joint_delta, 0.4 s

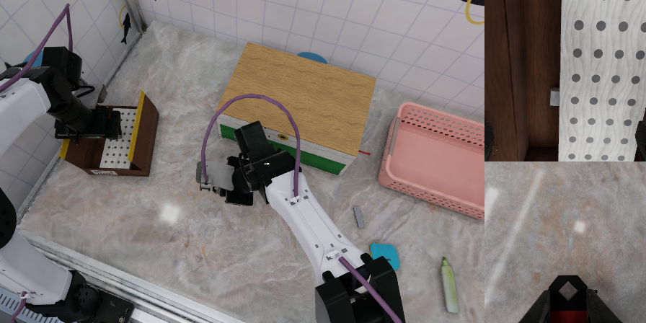R joints 45 139 113 -44 -29 -61, 337 130 46, -12 57 -82, 94 32 9, 23. L joints 22 108 80 -55 0 2, 350 451 84, 13 6 -99, 35 -94 -1, 92. Camera 144 0 753, 36 14 -92, 35 -94 0

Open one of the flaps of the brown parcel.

R497521518455472453489 L540507490532511558501
